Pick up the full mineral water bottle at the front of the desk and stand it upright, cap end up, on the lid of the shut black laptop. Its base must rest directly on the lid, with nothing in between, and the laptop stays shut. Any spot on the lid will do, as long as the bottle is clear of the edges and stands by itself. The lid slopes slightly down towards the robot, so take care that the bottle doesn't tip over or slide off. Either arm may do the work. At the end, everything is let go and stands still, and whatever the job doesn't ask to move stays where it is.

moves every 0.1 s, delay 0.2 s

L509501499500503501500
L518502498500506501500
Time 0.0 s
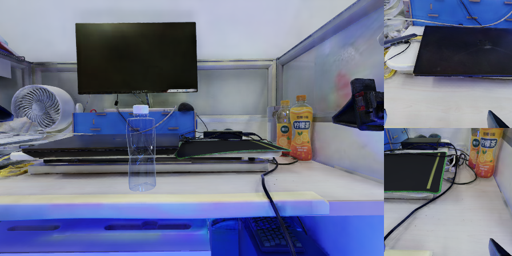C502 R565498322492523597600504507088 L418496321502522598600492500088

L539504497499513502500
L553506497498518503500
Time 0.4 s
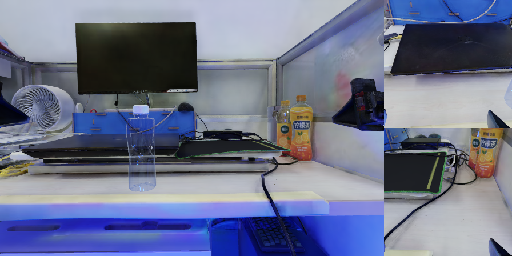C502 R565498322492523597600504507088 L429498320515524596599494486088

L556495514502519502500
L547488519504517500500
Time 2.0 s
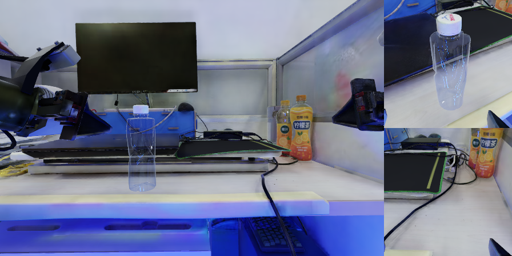C502 R565498322492523597600504507088 L458501327547530583587499451088

L501498500
L501498500
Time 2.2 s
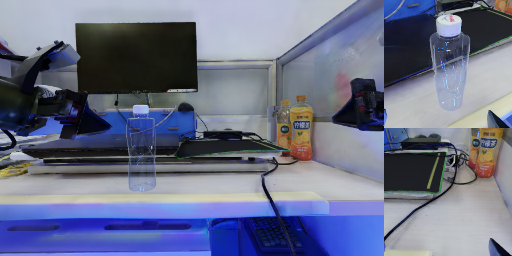C502 R565498322492523597600504507088 L458500327547529583587499451088

L501498500
L501498500
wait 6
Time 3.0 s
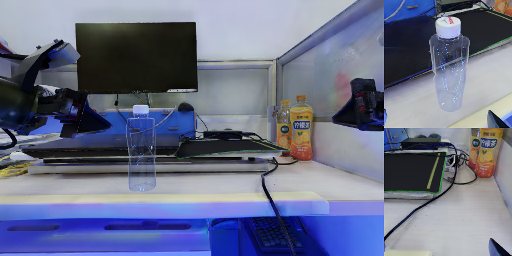C502 R565498322492523597600504507088 L458500327548529583587499450088

L505502507
L510503513
L518502524
L522500532502501499500
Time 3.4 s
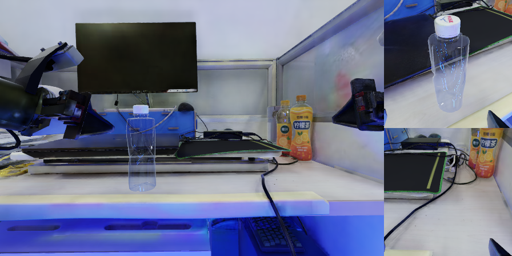C502 R565498322492523597600504507088 L459501329548530583587499450088

L523501535502501499500
L524501534502502498500
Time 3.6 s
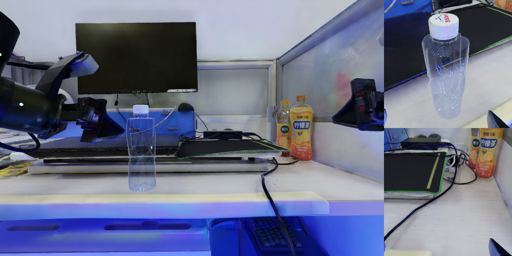C502 R565498322492523597600504507088 L463503334548531582586500450088

L520502529502502499500
L516502525
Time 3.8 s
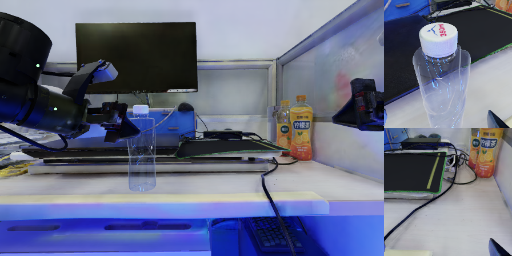C502 R565498322492523597600504507088 L467503341549531582586500449088

L510501517501501499484
L507501511501500499484
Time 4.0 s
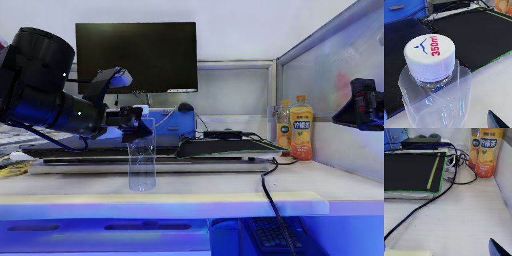C502 R565498322492523597600504507088 L471504346550530581585499448088

L503500505501500499460
L501499501501500499460
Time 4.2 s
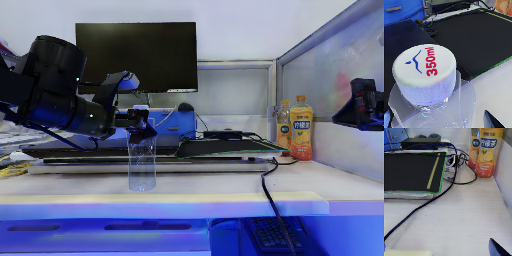C502 R565498322492523597600504507088 L473505349550530581585499447078

L500498500501500500460
L500498500501500500460
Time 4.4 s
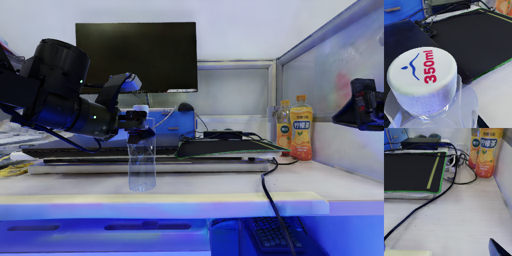C502 R565498322492523597600504507088 L473505350551530581585499447058

L500499500501500500460
L500499500501500500460
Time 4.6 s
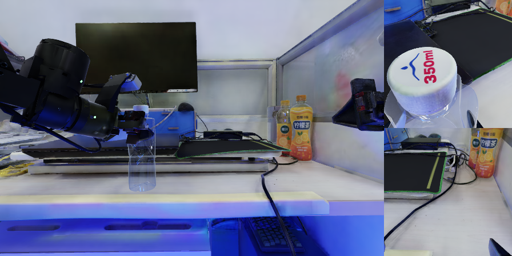C502 R565498322492523597600504507088 L473505350551530581585499447052

L500498500501500500460
hold
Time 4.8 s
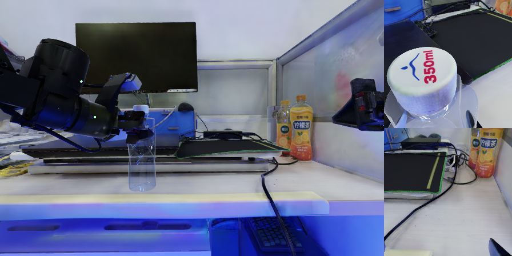C502 R565498322492523597600504507088 L473505350551530581585499447051

hold
hold
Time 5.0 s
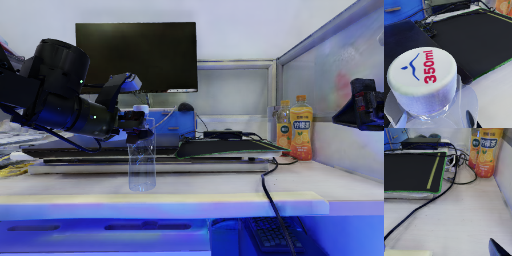C502 R565498322492523597600504507088 L473505350551530581585500447051

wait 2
L500491499
L500484499
L500464500
L501444502502499498490
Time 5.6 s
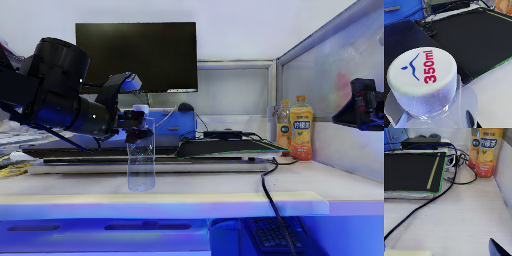C502 R565498322492523597600504507088 L473505349550532580585500447051

L502428503504499497490
L501426502503499497490
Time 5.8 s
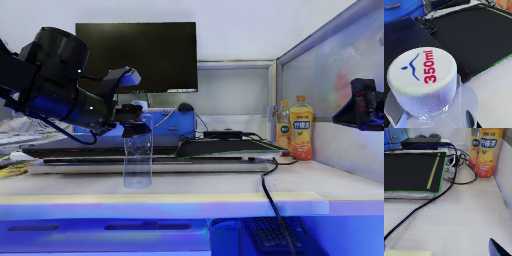C502 R565498322492523597600504507088 L473500349550534580585500447051

L496438518502497498490
L493447534503494498490
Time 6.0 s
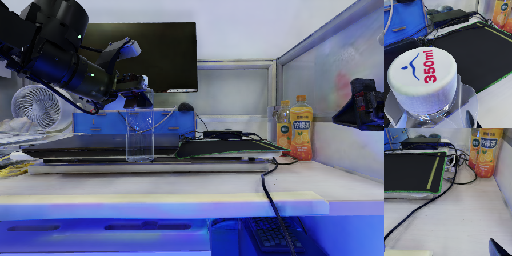C502 R565498322492523597600504507088 L473487350550531581585500447051

L489464551505490498490
L487478560506489499490
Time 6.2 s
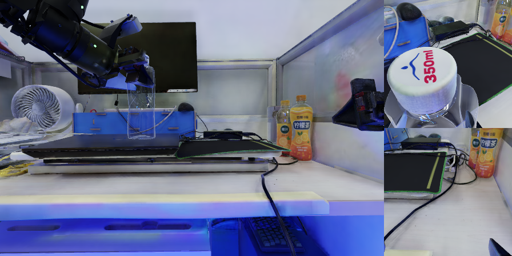C502 R565498322492523597600504507088 L473477353549531581585500448051

L487492558507489499490
L488495553509490498490
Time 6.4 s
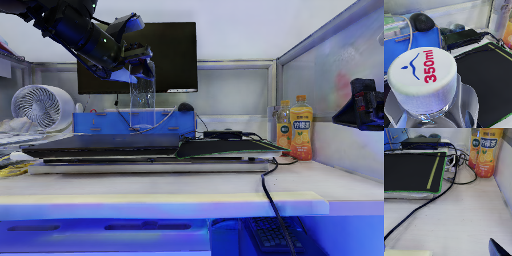C502 R565498322492523597600504507088 L471473363544531584588501453051

L494495536509494497490
L497496523509496496490
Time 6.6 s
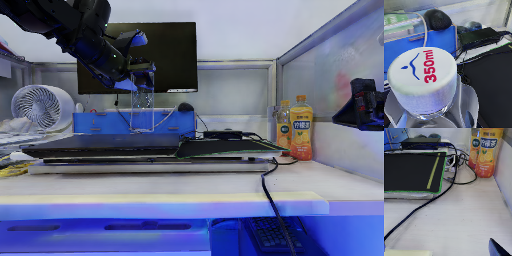C502 R565498322492523597600504507088 L468477373537532587591503460051

L499494512508498496490
L500492507507499496490
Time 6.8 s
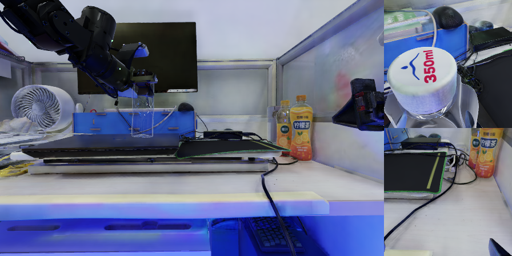C502 R565498322492523597600504507088 L467481379534531589593504463051

L500493503506499497490
L500497503505499497490
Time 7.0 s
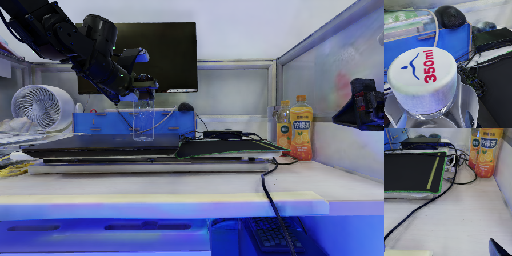C502 R565498322492523597600504507088 L467482380534529589593504464051

L500500503504499498490
L500503502503499498490
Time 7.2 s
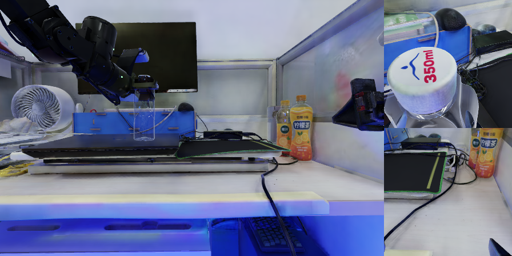C502 R565498322492523597600504507088 L467482381534527590593504464051

L499503501
L499502501
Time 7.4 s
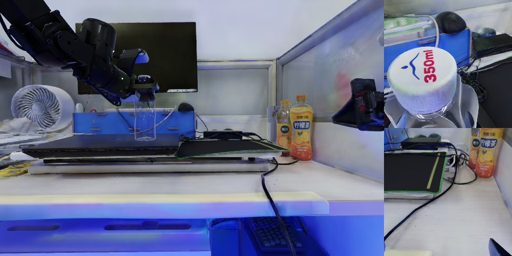C502 R565498322492523597600504507088 L467482381534524591593504464051

L499502500
L499503500
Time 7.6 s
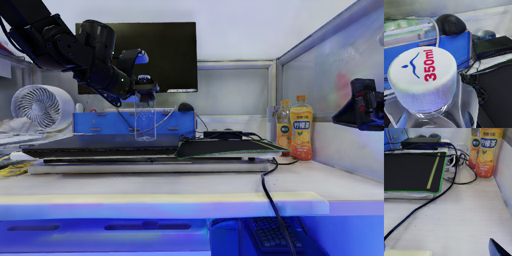C502 R565498322492523597600504507088 L467482381534523591593504464051

L499503501
L499503501
L499503500
L499503500
L499503500
L499503500
L499503501
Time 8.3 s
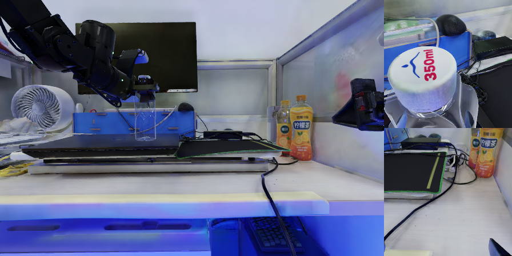C502 R565498322492523597600504507088 L467482381534522591593504464051

L499503500
L499502500
L499502500499500500534
L500503500499500500534
L499503500499500500528
